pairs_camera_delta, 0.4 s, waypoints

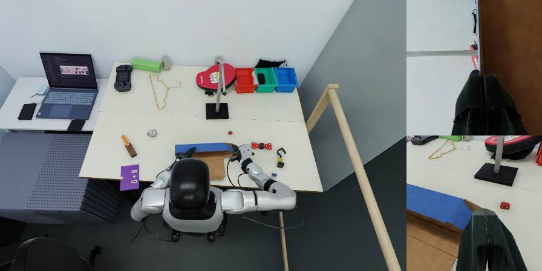R 147 53 1064, -44 -63 64, 89 -38 24, 0. L -44 68 1078, 66 -64 39, -1 52 86, 2. Camera 1072, 1 -49 -87

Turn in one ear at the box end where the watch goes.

R: position x=-20 y=+21 z=+38 rotation rx=-6.4 ry=+3.1 rz=-1.2 | L: position x=-1 y=+1 z=+3 rotation rx=-0.4 ry=+0.0 rz=+0.5 grip=-2
